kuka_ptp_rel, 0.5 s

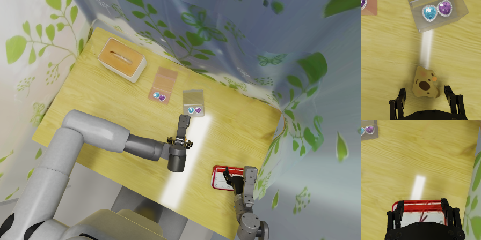R joints -30 40 4 -125 35 51 1, 358 -257 116, 61 22 -76, 34 -94 0, 69. L joints -65 15 99 -92 -138 -11 78, 375 4 59, 30 8 -95, 24 -97 0, 72. Camera 308 -30 1096, 14 7 -99, 43 -90 0

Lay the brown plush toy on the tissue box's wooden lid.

R: PTP_REL {A1 -0.01, A2 0.16, A3 -0.05, A4 0.00, A5 0.23, A6 -0.10, A7 -0.18}
R: GRIP(69.8)
L: PTP_REL {A1 0.81, A2 0.42, A3 0.93, A4 0.59, A5 1.08, A6 0.96, A7 -2.32}
L: GRIP(72.4)
